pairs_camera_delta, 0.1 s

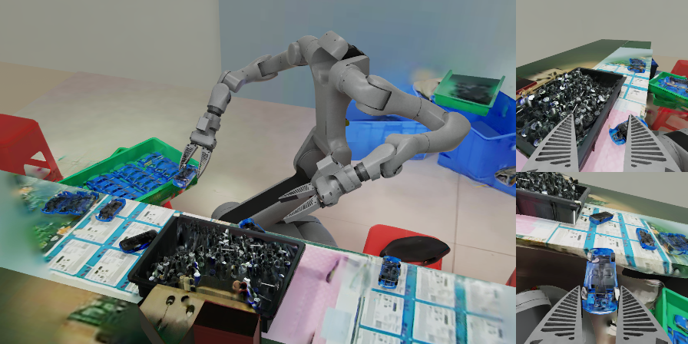R -259 -1 1995, -35 91 -21, -94 -32 15, 64. L 85 112 1598, -88 44 18, -10 -55 83, 90. Camera 1178, 0 -83 -56

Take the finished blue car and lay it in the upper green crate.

R: position x=-47 y=+3 z=+48 rotation rx=-0.5 ry=+11.4 rz=+4.4 grip=-10 | L: position x=+53 y=+38 z=-19 rotation rx=+5.1 ry=-9.9 rz=-9.4 grip=-3
